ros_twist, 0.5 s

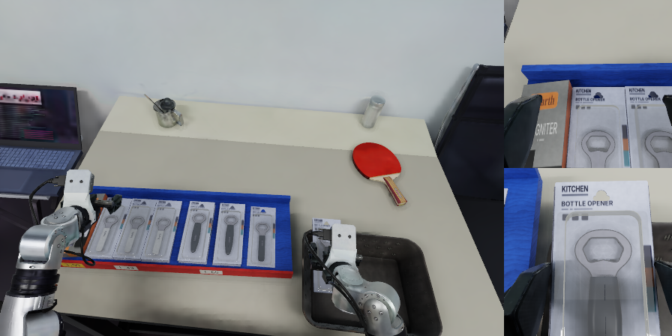R 330 -202 131, 77 2 -64, 2 -100 -1, 68. L 382 338 169, 81 8 -58, 6 -100 -7, 79. Camera 23 -37 774, 63 4 -78, 9 -100 3

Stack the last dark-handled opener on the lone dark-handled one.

right_twist: {linear: {x: 0.075, y: 0.189, z: -0.011}, angular: {x: -0.02, y: 0.23, z: 0.03}}
right_gripper: {position: 0.063}
left_twist: {linear: {x: 0.000, y: 0.000, z: 0.000}, angular: {x: 0.00, y: 0.00, z: 0.00}}
left_gripper: {position: 0.080}
